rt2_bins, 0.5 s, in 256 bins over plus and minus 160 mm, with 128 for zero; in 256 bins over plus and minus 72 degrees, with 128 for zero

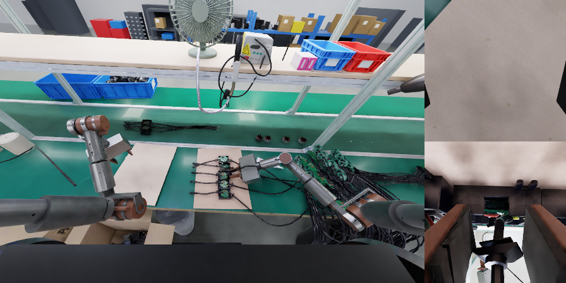R 531 -138 37, 0 83 -56, -100 -1 -2, 26. L 571 447 125, 26 0 -97, 59 -79 16, 72. Base. Head 0 49. Camera 150 0 720, 67 -3 -74, 0 -100 4

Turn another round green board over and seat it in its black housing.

0 131 127 129 92 69 195 184 128 128 128 128 128 128 0 128 128 128 128 128
